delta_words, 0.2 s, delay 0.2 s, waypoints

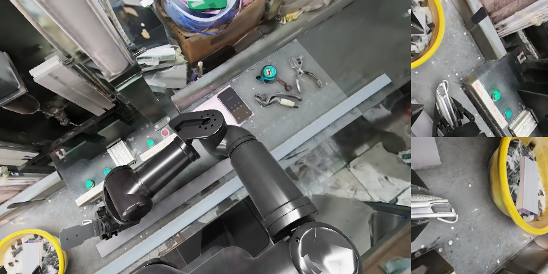R -360 717 -156, -63 74 -21, -31 1 95, 30. L -456 547 -225, 0 85 53, 100 0 0, 83. Camera 759, 0 98 20, 100 0 0

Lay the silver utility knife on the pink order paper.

R right 50 up 58 away 18 tipleft 1 close 20 L right 0 open 1
